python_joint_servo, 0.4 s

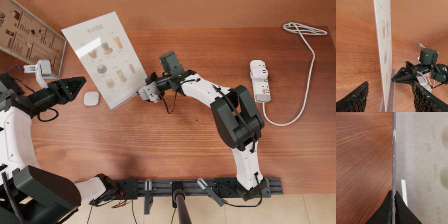R joints 32 131 89 -8 -55 -87, 375 144 88, -11 90 -43, 68 38 63, 4. L joints 36 87 67 -45 64 19, 347 318 240, 68 -62 -39, -28 -71 64, 54. Camera 68 25 777, 30 1 -95, -2 -100 -1
right.servo_j([0.567, 2.279, 1.561, -0.134, -0.954, -1.524])
right.gripper.move(0.004)
left.servo_j([0.622, 1.518, 1.177, -0.794, 1.120, 0.325])
left.gripper.move(0.054)

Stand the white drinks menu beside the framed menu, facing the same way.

right.servo_j([0.546, 2.284, 1.592, -0.128, -1.017, -1.579])
right.gripper.move(0.000)
left.servo_j([0.609, 1.522, 1.200, -0.817, 1.153, 0.331])
left.gripper.move(0.055)
